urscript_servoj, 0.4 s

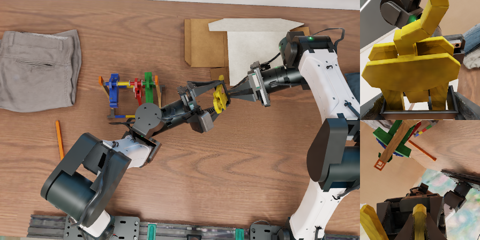R joints 6 121 99 -84 -65 36, 349 -67 197, -19 89 -40, -74 -40 -54, 10. L joints -29 103 33 79 36 34, 331 -37 228, 43 -89 12, -66 -41 -64, 58. Camera 48 39 921, 29 2 -96, 6 -100 0
servoj([0.0986, 2.1179, 1.7244, -1.4655, -1.1404, 0.6265]) # right
rq_move(227) # right
servoj([-0.4978, 1.7987, 0.5797, 1.3825, 0.6246, 0.5909]) # left
rq_move(99) # left

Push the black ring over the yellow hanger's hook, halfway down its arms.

servoj([0.0987, 2.1179, 1.7244, -1.4655, -1.1445, 0.6265]) # right
rq_move(255) # right
servoj([-0.4962, 1.8197, 0.5909, 1.4046, 0.6219, 0.5881]) # left
rq_move(59) # left
